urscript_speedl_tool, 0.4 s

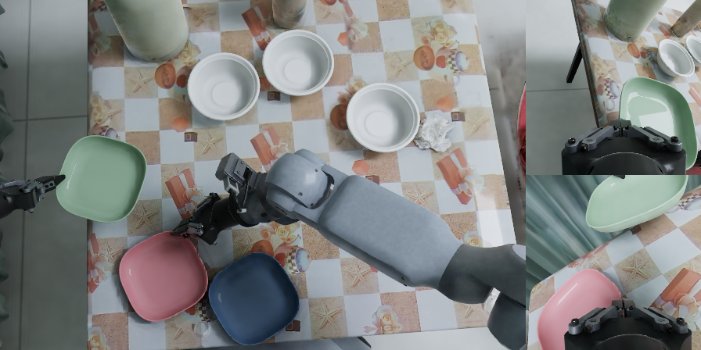R -160 1034 151, -73 67 -14, 21 42 88, 3. L -346 957 235, 45 74 49, 89 -43 -17, 2. Camera 1062, 0 97 24, 100 0 0

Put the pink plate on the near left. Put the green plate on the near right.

speedl(in_tool([0.002, -0.002, 0.001, 0.00, 0.01, -0.02]), a=5) # right
rq_move(204) # right
speedl(in_tool([0.000, 0.000, 0.000, 0.00, 0.00, 0.00]), a=5) # left
rq_move(255) # left
